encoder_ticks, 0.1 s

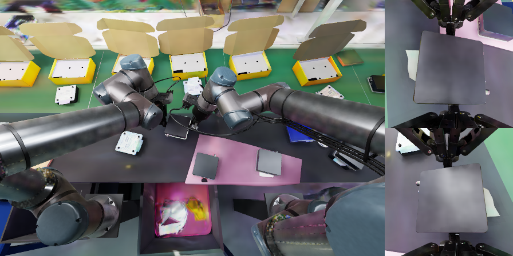R joints 111 -77 119 -131 -67 129, 360 12 74, -17 35 -92, 93 -25 -27, 0. L joints 52 -78 119 -124 -112 -114, 378 134 69, -32 -22 -92, -94 23 27, 0. Camera 72 5 750, 39 0 -92, 0 -100 0
3316,1170,3402,563,1287,3518,0,2638,1159,3403,637,772,746,0

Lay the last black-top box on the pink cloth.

3298,1140,3432,567,1291,3497,0,2607,1154,3404,620,762,715,0
